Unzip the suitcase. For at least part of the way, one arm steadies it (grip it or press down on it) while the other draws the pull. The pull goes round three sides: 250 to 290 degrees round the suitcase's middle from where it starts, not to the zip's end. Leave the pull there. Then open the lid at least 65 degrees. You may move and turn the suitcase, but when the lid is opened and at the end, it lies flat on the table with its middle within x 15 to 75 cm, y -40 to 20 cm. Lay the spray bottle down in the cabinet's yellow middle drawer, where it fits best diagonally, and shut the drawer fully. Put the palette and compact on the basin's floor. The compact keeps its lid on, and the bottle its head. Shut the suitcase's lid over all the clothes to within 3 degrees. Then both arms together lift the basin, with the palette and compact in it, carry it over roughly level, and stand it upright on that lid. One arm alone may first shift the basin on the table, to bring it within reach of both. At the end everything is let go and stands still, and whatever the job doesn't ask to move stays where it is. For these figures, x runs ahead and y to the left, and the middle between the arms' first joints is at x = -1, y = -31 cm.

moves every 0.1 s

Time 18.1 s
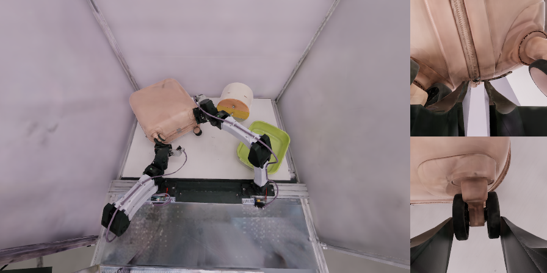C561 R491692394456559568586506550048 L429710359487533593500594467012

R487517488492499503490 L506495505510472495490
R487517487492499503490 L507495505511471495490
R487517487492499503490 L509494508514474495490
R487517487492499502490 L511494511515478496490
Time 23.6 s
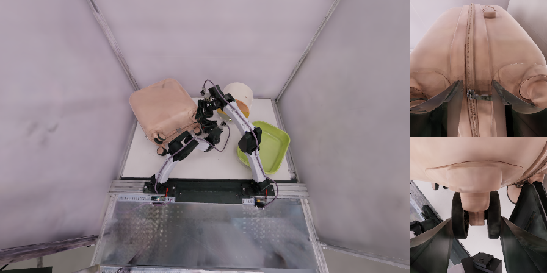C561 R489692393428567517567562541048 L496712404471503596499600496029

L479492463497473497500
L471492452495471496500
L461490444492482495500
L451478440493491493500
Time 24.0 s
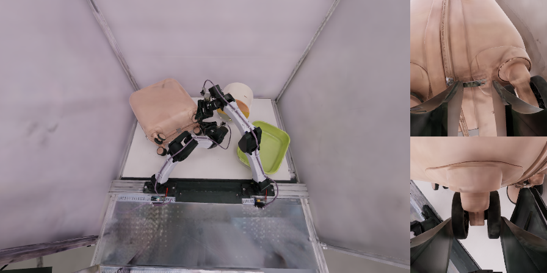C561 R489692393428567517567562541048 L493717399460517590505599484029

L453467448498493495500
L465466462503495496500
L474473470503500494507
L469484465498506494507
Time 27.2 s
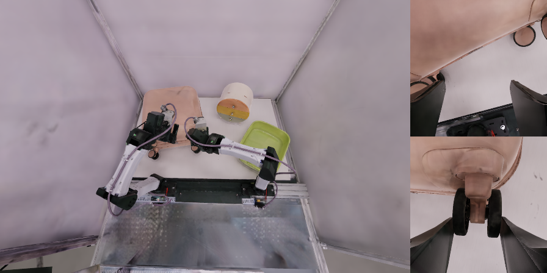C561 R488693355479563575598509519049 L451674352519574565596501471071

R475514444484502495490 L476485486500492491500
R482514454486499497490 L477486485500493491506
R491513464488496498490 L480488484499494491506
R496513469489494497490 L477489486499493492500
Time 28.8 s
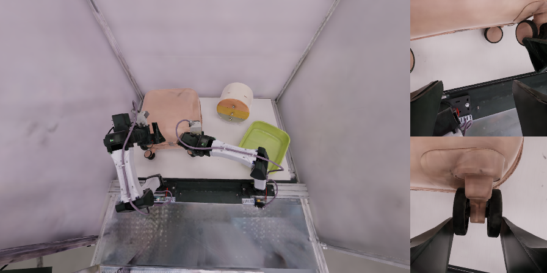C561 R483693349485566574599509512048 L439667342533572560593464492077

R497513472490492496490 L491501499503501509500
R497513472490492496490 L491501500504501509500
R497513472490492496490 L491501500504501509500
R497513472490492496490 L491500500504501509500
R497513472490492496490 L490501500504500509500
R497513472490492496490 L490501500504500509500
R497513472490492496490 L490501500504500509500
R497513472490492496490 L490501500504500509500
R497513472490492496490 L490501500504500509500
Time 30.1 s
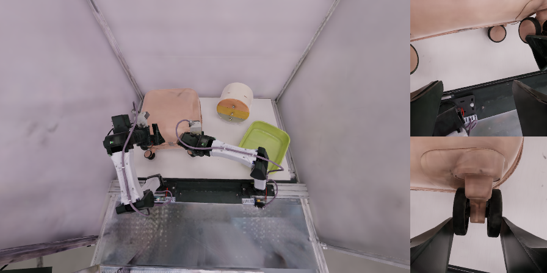C561 R483693349485566574599510512048 L439667341532572561594468489077

R497513472490492496490 L493502503501499505500
R497513472490492496490 L494502503501499504500
R497513472490492496490 L494501503501499504500
R497513472490492496490 L495501503501499504500
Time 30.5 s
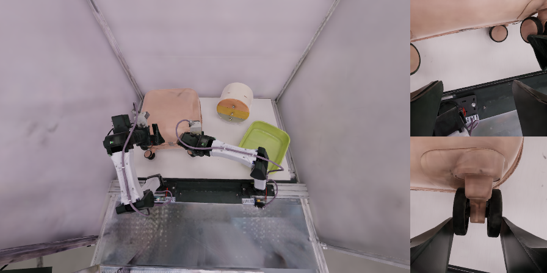C561 R483693349485566574599510512048 L438667341532572561594469489077

R497513472490492496490 L495501503501498504500
R497513472490492496490 L495501503501498503500
R497513472490492496490 L494501503501498503500
R497513472490492496490 L495501504501498503500
R497513472490492496490 L496501504500499503500
R497513472490492496490 L496501504501499503500
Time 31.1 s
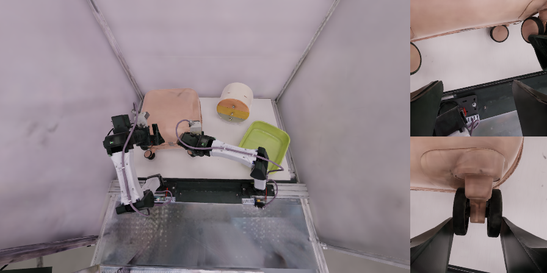C561 R483693349485566574599510512048 L438667341531572562594469489077

R499506486495496498521 L495501504501498503500
R500500500500500500521 L495501504500498503500
R500500499500500500520 L495501504500498503500
R504499504 L495501504500498503500
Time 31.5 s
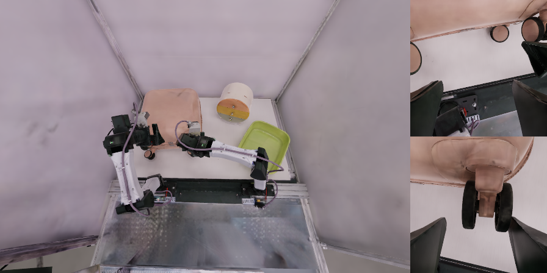C561 R481693347481567572598512515068 L438667341531572562595469489077

R510490494501502498500 L495501504500498503500
R513481483501502497500 L495501504500498503500
R515476478501502497500 L496501503
R517476477507498495500 L497501503
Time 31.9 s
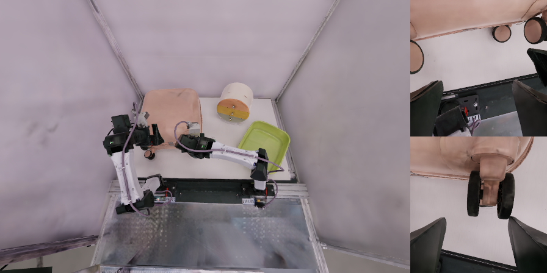C561 R480690342479567571598513516068 L438667341529573562595470490077

R519480481512494492500 L497500503
R530485488518492487500 L498500503
R534487494521490485500 L498500503
R535489498524489484500 L498500503
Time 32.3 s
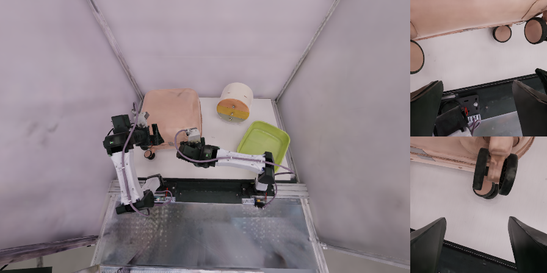C561 R483686334474560575596506528068 L437667341529573562595471490077

R534489500525488484500 L498500503
R535492503526488484495 L498500503
R536495505526488484495 L498500503
R534498508524490485489 L512505506
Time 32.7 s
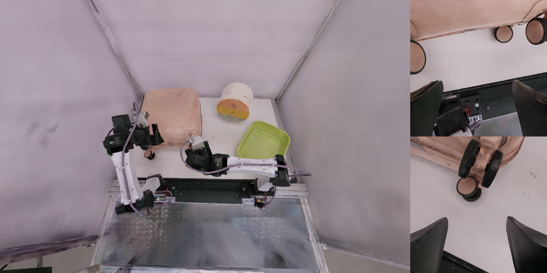C561 R491687332467549581590489543063 L437667341528573562595472490077

R530500510522492486492 L527509509499498501500
R526502511521494487495 L537513512498497501500
R524507511520495487492 L536516513496491503500
R523510511520495486492 L531517518496485505500
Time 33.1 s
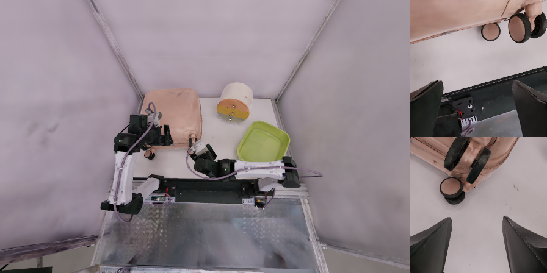C561 R497689333463539584583474549053 L451670342531575558595474482077

R522510511519496487494 L529518519495484506500
R520509511519496487493 L529520518496482508500
R519510511518497487493 L528521516498481510500
R518510510518497487495 L529520512500482511500
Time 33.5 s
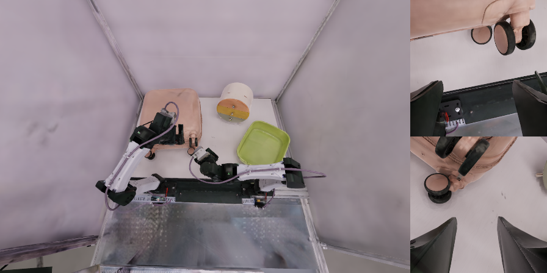C561 R500694334459531586576458550043 L464676344522581554597481489077

R517511510518497486493 L529519509504482511500
R516511510517497486493 L528518508507481512500
R515509509517498486495 L527515506510482511500
R513509509516498486494 L527515503513483511500
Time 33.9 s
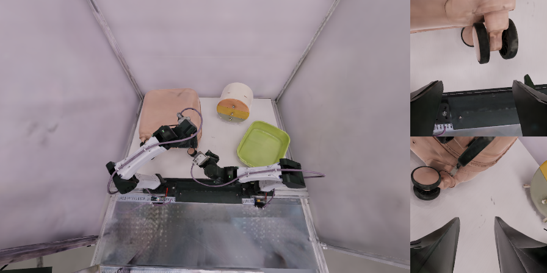C561 R502698336456523587567444549036 L477683343508582557600493495077

R513510510516497486494 L525514501515484510500
R512513509515497485500 L524512499517485509500
R511518511516496482500 L511506503514487506500
R508519512517494480500 L498499507511489504500
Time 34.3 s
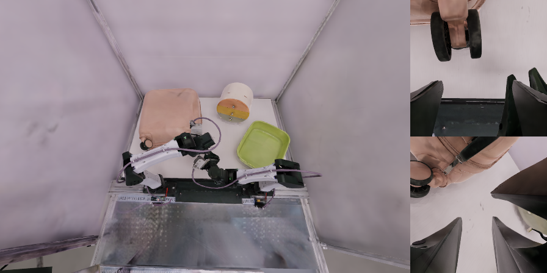C561 R503701337453517587558431544032 L488689340499577564600500501077

R505519514518492478500 L488493510508491503500
R503517514518490478500 L485492510507493503500
R500512516518489480500 L486493508505494503500
R498510516519487481500 L486494506505495504500
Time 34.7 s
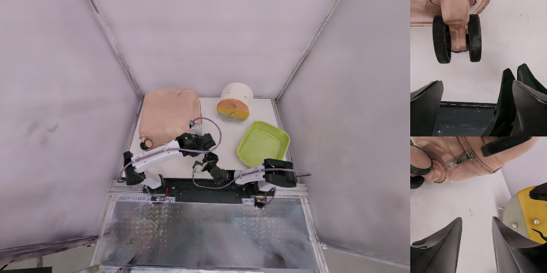C561 R502707340447513584539416537032 L488689341498575566600499504077

R496508516519486481500 L487494506504496504500
R494508515519485481500 L487494506504496504500
R492505514519484482500 L487495505504496504500
R491504513519484484500 L487495505504496504500
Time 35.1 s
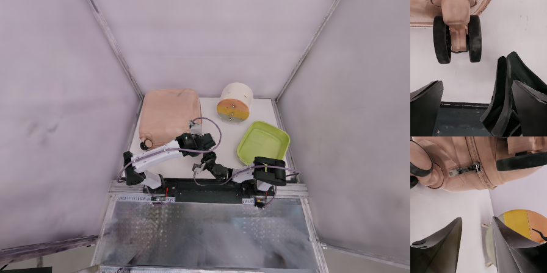C561 R499709344437509577520406527032 L489689341498575566600499505077

R495504509514488487500 L486495505504496504500
R496504508514488489500 L486495505504496505500
R497503506513489490500 L486495505504497505500
R498506508512490490500 L486495505504497505500
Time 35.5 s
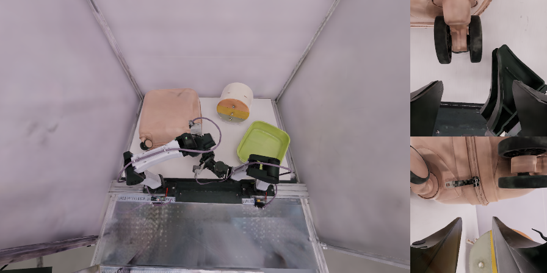C561 R495708347429505570510402517031 L488689341497575566600499505077

R501508506509493490500 L487495505504497504500
R500506505509492491500 L487495505504497504500
R500506505510492491500 L487495505504497504500
R500509507510491491500 L487495505504497504500
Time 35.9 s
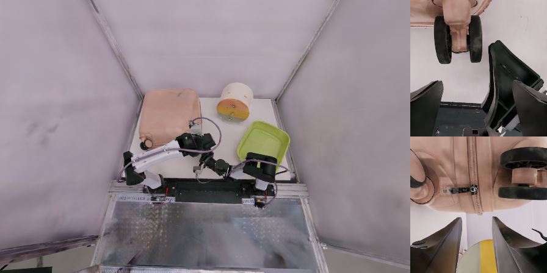C561 R493708348424503565504400509031 L488689341497575567600499506077

R501510507509492491500 L487495505504497504500
R503508504507494493500 L488496504503497504500
R505506501504497495500 L490497503502497503500
R506506500502499496500 L493497502
